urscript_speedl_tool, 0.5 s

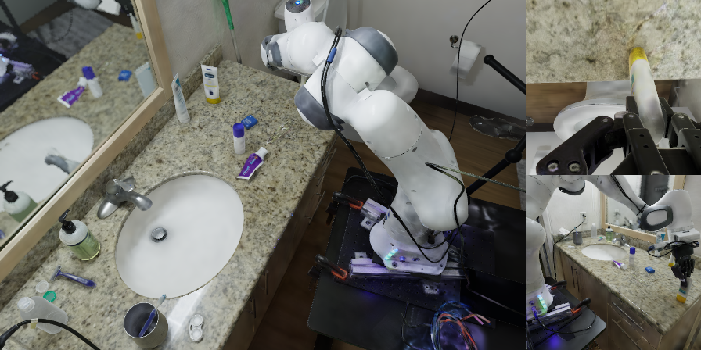R 155 907 1106, 17 94 29, -87 0 50, 24. Camera 1000, 0 81 58, 100 0 0

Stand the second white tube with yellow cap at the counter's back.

speedl(in_tool([-0.027, 0.000, -0.075, 0.00, 0.00, 0.00]), a=5)
rq_move(255)
